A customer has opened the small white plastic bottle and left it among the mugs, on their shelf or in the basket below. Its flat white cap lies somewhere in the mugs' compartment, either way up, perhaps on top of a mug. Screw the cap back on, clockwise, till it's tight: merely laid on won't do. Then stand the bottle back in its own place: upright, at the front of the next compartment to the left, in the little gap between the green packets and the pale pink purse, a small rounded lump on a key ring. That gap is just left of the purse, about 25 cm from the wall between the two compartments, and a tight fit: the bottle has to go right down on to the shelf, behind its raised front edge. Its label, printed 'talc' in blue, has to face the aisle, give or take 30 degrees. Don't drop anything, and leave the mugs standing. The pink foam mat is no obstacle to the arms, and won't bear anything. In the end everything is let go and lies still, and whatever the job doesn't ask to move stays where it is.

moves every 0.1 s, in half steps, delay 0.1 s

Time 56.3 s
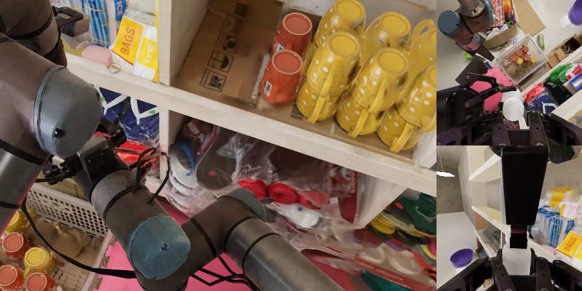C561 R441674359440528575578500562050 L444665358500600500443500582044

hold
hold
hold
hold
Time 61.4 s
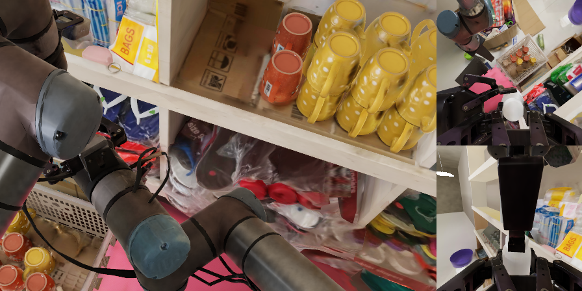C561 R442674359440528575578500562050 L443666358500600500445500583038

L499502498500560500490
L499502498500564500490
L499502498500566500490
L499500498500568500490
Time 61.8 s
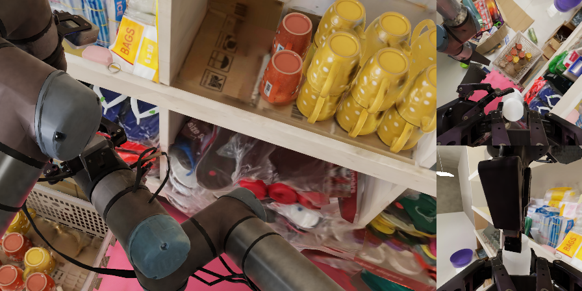C561 R441674359440528575578500562050 L443666358500600500465500594038

L499500498500568500490
L499500498500570500490
L499502498500570500490
L499502498500570500490
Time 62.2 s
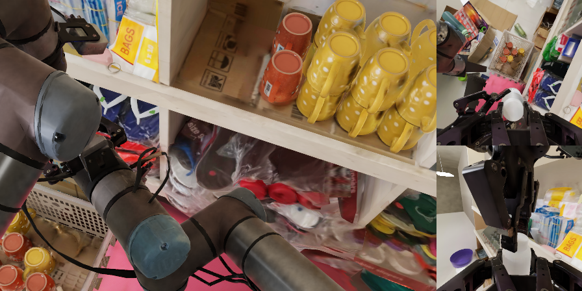C561 R441674359440528575578500562050 L443666358501600500493500600038

L499502498500570500490
L499502498498570501490
L499502498498568501490
L499502498498568501490
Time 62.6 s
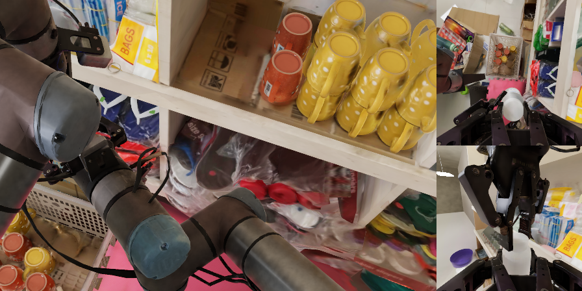C561 R441674359440528575578500562050 L443666358501600501522499598038

L499502498498568501490
L501502497500570500490
L501502497500570500490
L501502497500570500490
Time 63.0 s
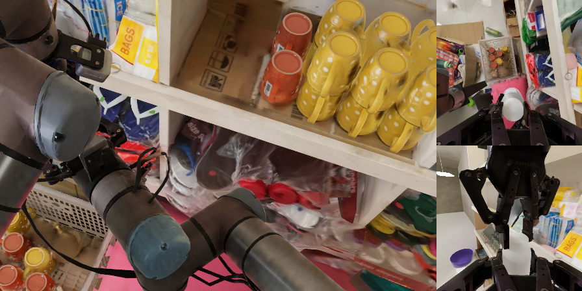C561 R441674359440528575578500562050 L443666358501600500549500587038

L499502498500570500490
L499502498500570500490
L499502498500570500490
L500500500500500500490
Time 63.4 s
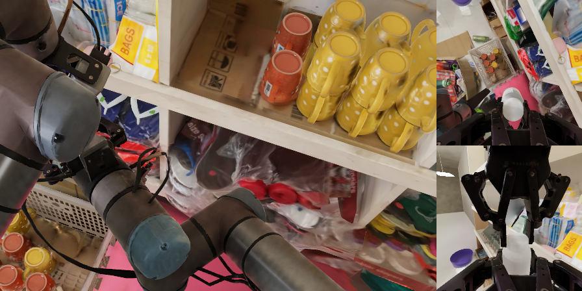C561 R441674359440528575578500562050 L444666358501600500572499570038

L500500500500500500490
L500498500500488500490
L500496500500492500490
L499494498
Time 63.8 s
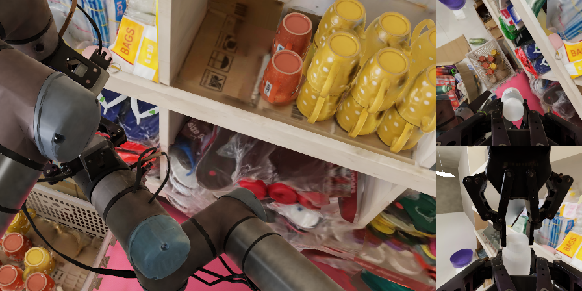C561 R441674359440528575578500562050 L444666358501600500575499566037

L499494498
L499496498
hold
R501504502
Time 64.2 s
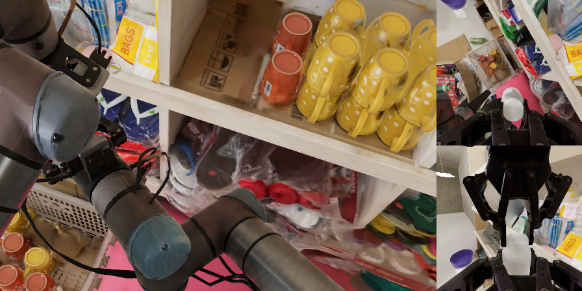C561 R441673359440527575578500562050 L444666357501600500574499567037

R501504502
R501504502 L500500500500514500490
R501504502 L500500500500526500490
R501504502 L500500500500526500490
R501504502 L500500500500520500490
R501504502 L500500500500512500521
R501504502 L500500500500506500521
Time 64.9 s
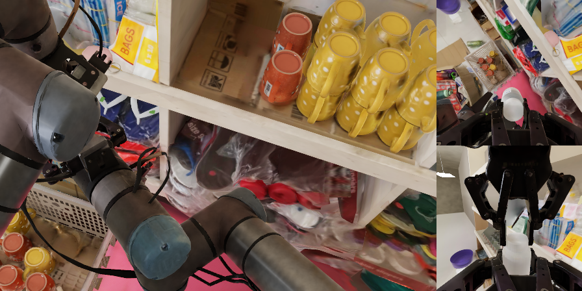C561 R441673359440527575578500562050 L443665357501600500580499560037

R501504502 L500500500500504500522
R501504502 L500500500500502500522
R501504502 L500500500500502500520
hold
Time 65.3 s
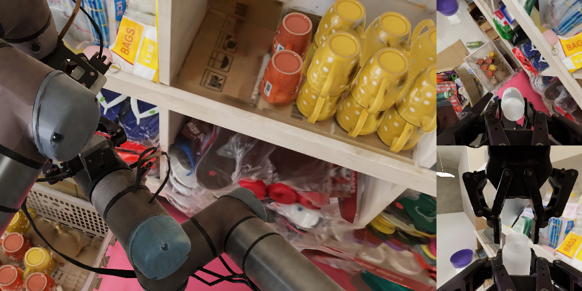C561 R441673359440528575578500562050 L443665357501600500581499559056

hold
hold
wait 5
L500500500500454500500
L500500500500408500500
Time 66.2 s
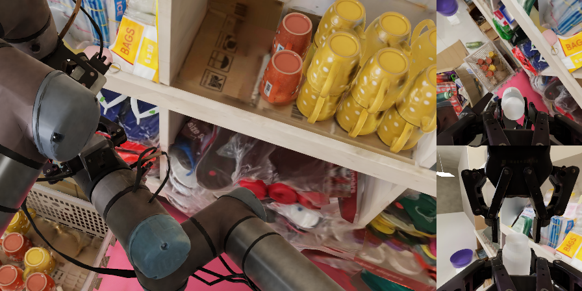C561 R441674359440528575578500562050 L443665357501600500581499559058

L502500499490404487500
L504500498482418475500
L505500497476440463500
L507498497474458455500
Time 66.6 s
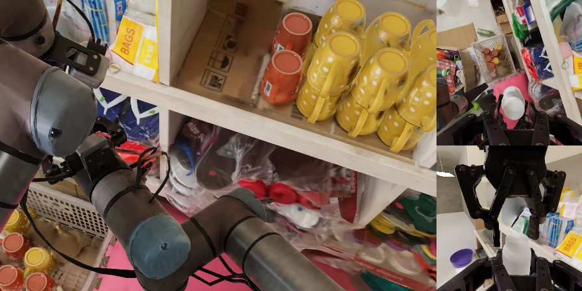C561 R441674359440528575578500562050 L444666357503600499559499580058

L507498497472468449500
L508496498473472447500
L508496498472476445500
L508496498472476445500
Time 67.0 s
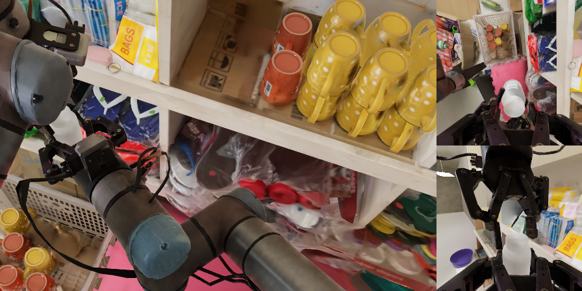C561 R441674359440528575578500562050 L445666357526596489543499590058

L504496500480482457500
L502498499486488471500
L500500500492492484500
L500500500497496493500
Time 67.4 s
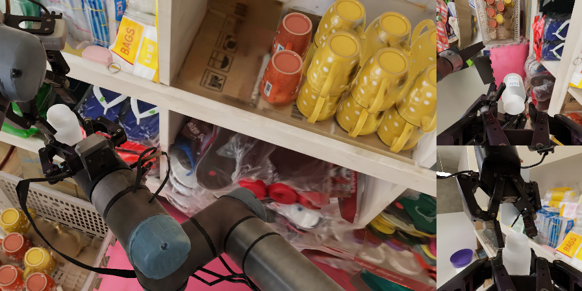C561 R441674359440528575578500562050 L445665357545588483535500594058

hold
hold
hold
hold
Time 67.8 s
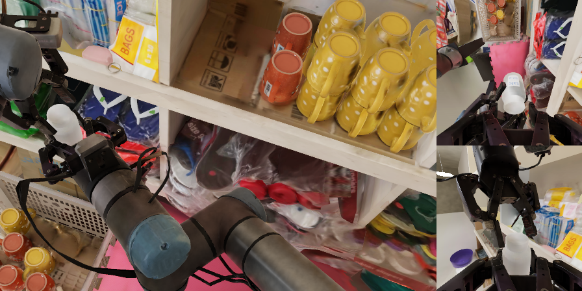C561 R441674359440528575578500562050 L445665357547587483534500594058

hold
hold
L500500500500500500460
L500500500500500500460
L500500500500500500460
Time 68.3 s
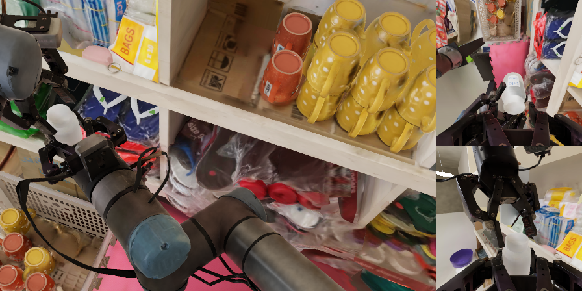C561 R441674359440528575578500562050 L445665357547587483534500594058

hold
L500500500500500500460
L499500498498500501463
L499500498498500501463
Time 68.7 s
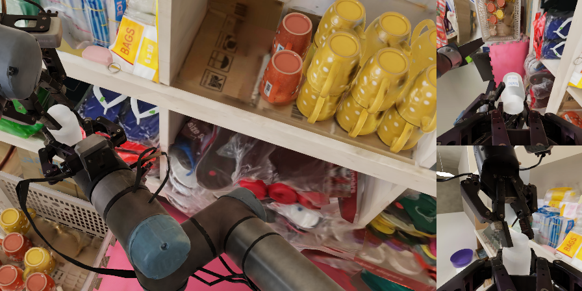C561 R441674359440528575578500562050 L445665357547587483534500594037

L499500498498500501463
hold
hold
hold
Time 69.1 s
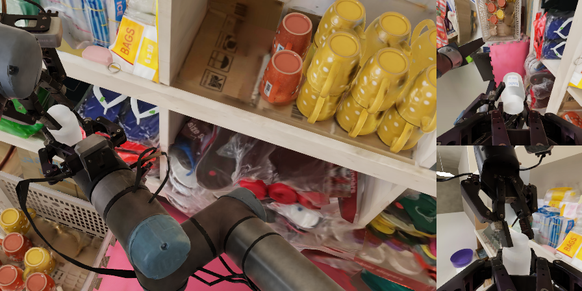C561 R441674359440528575578500562050 L445665357547587483534500594037

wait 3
R501498502500498500537
R501498502500498500537
R501498502500498500537
R503498501500500500537
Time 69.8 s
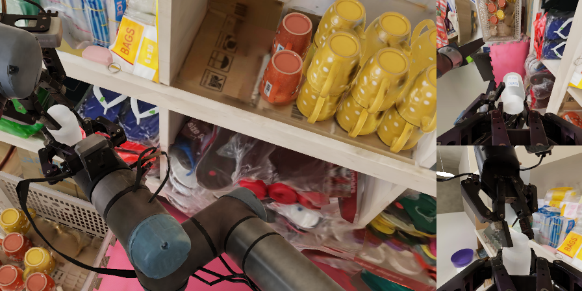C561 R441674359440528575578500563050 L445665357547587483534500594037

R503500501500500500534
R500500500500500500519
R500502500500500500505
hold
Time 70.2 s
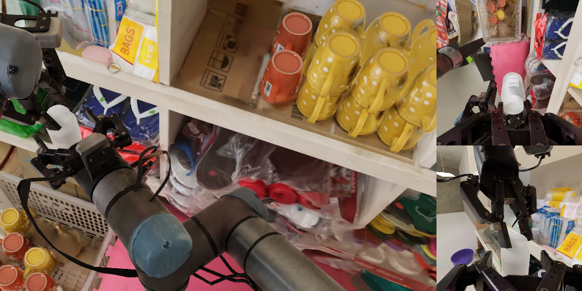C561 R442673359440528575578500563087 L445665357547587483534501594037

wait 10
L499502503
L499504512501494502490
L496508524500488504490
L493514541500478509490
L487522557499468512490
L484526574498458514490
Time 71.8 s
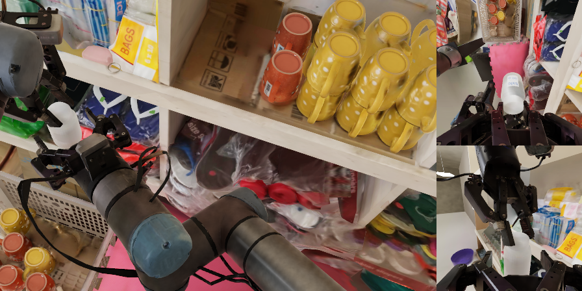C561 R441674359440528575578500563087 L445666359546587485530501595037

L481530591497448517490
L477534606498440519490
L474534618500430518490
L472534628501424517490
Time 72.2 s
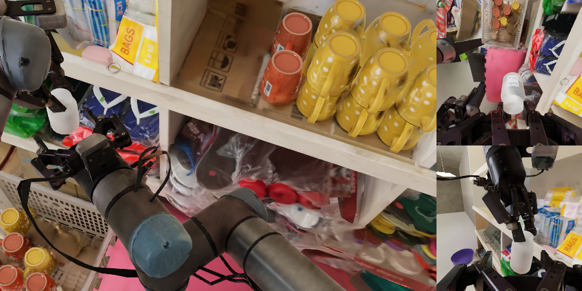C561 R441674359440528575578500563087 L443669369542590493510503599037

L469534636503418516490
L466534640504412514490
L464532645505408511490
L462528646507406506490
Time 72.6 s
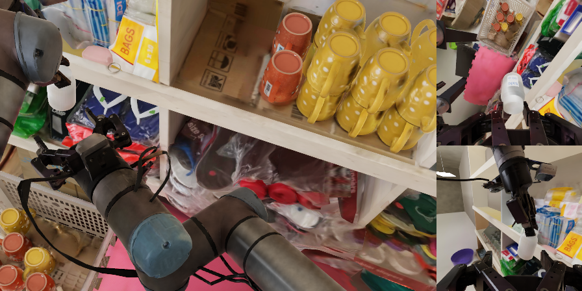C561 R441674359440528575578500563087 L440673385536593507477502597037

L460526645508404503490
L459522643510404498490
L459518639511406495490
L460514631512408492490
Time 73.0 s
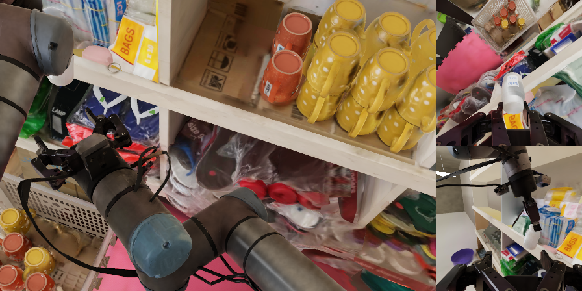C561 R441674359440528575578500563087 L435676402529593522442498581037

L462512622513414490490
L463508610514420487490
L465504600514426487490
L468504586514434487490
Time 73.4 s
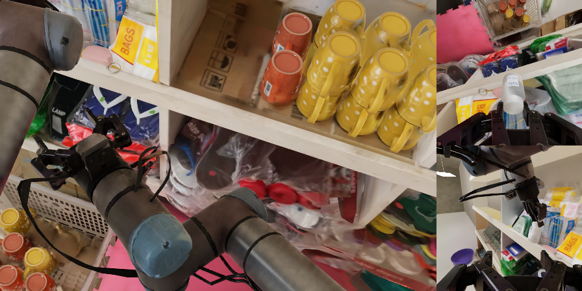C561 R441674359440528575578500563087 L431677417521591536417498555037

L472504573512444488490
L476502558510456489490
L482502542507468492490
L488502526504480494490
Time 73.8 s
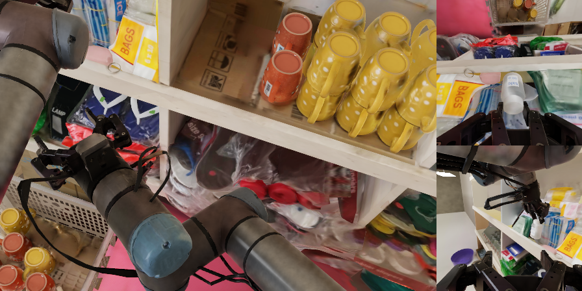C561 R441674359440528575578500563087 L428677427516588546406500533037

L492502515503488496490
L494502507501494497490
L495502504
L496502502
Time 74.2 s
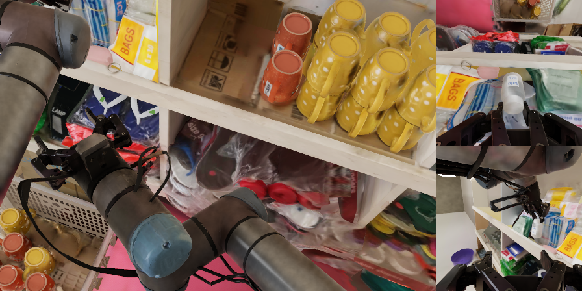C561 R441674359440528575578500563087 L427677429515587548404501528037

L496502502
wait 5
L504510498
L505520497
L505520497
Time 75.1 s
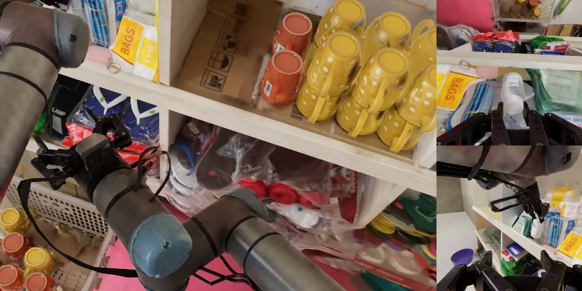C561 R441674359440528575578500563087 L427678429515586548404502527037

L506524499
L506524499
L505522497
L504522498
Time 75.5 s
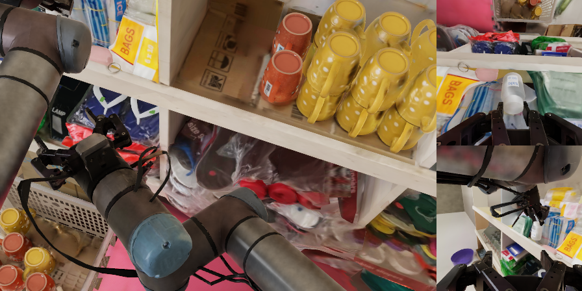C561 R441674359440528575578500563087 L427681429515587548404502527037

L504522498
L502520499
L502518499
L502516499
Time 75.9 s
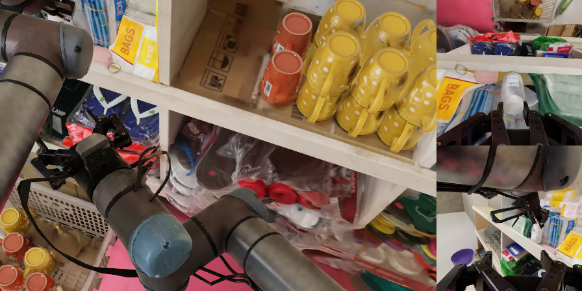C561 R441674359440528575578500563087 L427684429515587548404502527037

L502516499
L502514499
L502514499
L502512499
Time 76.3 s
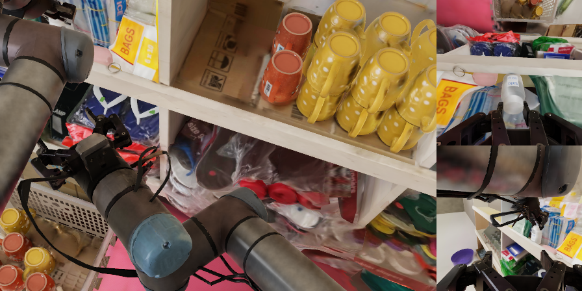C561 R441674359440528575578500563087 L427686429515587548404502527037

L503510501
L503508501
L503508501
L503508501
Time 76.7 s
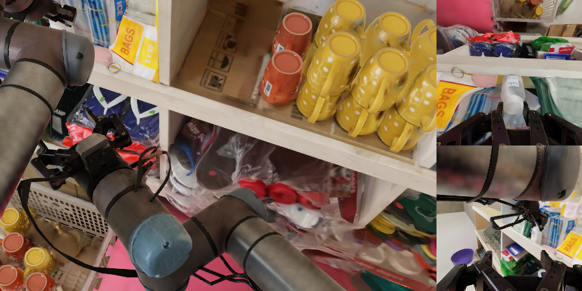C561 R441674359440528575578500563087 L427688429515587548404502527037

L502508499
L502508499
L500508500
L500508500
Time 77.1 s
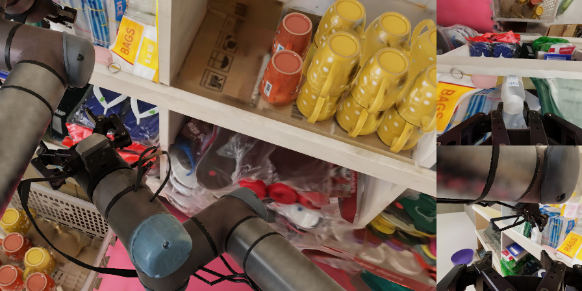C561 R441674359440528575578500563087 L427689429515587548404502527037

L501508502
L501508502
L501508502
L502508499
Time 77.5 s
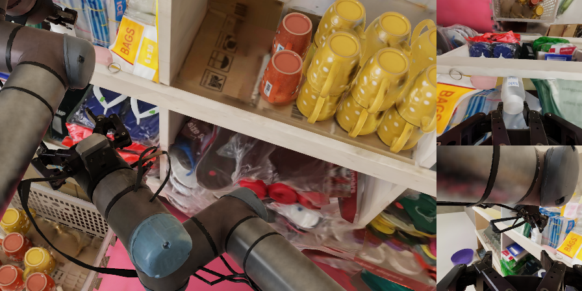C561 R441674359440528575578500563087 L427690429515587548404502527037

L502508499
L502506499
hold
hold
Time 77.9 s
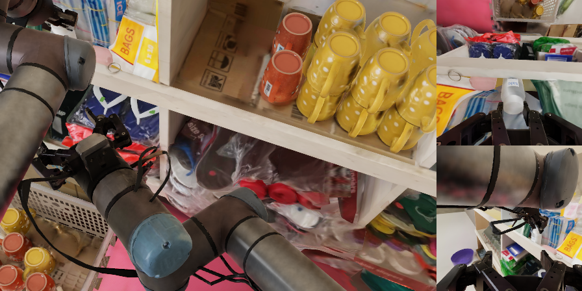C561 R441674359440528575578500563087 L427691429515587548404502527037

hold
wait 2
L500498500500500500519
L500498500500500500519
L500498500500500500519
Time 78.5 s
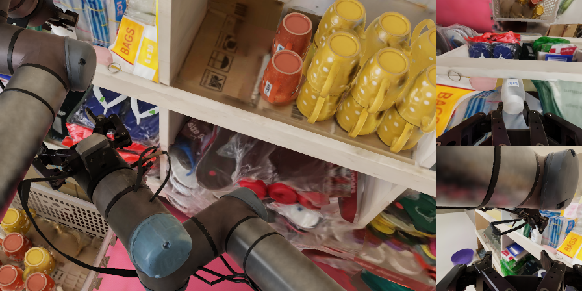C561 R441674359440528575578500563087 L427691429515586548404502527037

L500498500500500500519
L500498500500500500518
hold
hold
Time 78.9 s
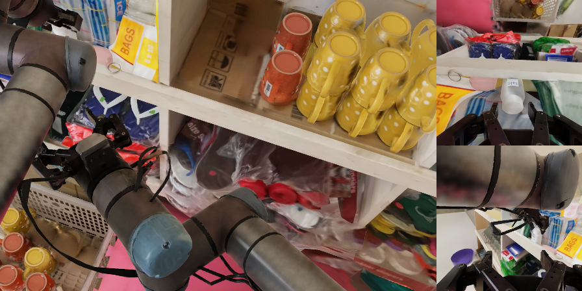C561 R441674359440528575578500563087 L428691429515587548404502527056

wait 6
L496484491
L493466481
L489434463
L482408449
L478384435
